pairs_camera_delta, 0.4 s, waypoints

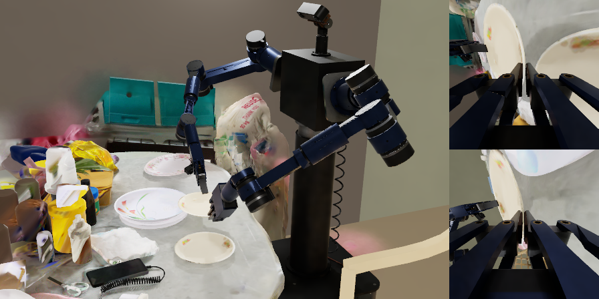R -70 143 1815, 22 78 -58, -2 60 80, 2. L -39 207 1636, -27 42 87, 19 91 -38, 4. Camera 851, 0 -94 -34

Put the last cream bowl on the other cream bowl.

R: position x=+10 y=+47 z=-109 rotation rx=-2.6 ry=+4.3 rz=+0.4 grip=-2 | L: position x=-5 y=+46 z=-110 rotation rx=-0.9 ry=+3.5 rz=+0.8 grip=-4
